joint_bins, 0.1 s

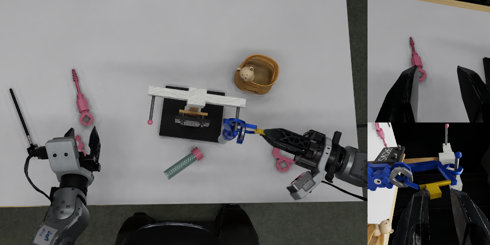R joints -29 -69 45 23 -65 -56 -66, 242 -148 195, 36 93 4, 1 -5 100, 22. L joints 18 35 2 -40 -48 29 25, 260 191 122, 90 -2 -44, 5 -99 15, 40. Camera 109 0 1028, 18 0 -98, -1 -100 0

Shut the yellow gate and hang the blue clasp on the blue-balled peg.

128 127 129 130 125 128 124 72 98 127 130 154 105 154 153 129
